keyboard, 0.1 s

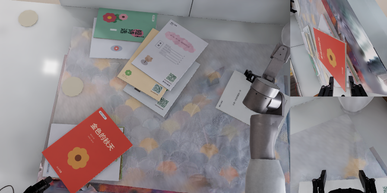R 402 949 404, 33 78 53, 85 -1 -53, 70. L -292 906 48, 59 53 61, -41 85 -34, 33. Camera 962, 0 94 34, 100 0 0

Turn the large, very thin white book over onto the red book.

R> a5 s6 e1 x1
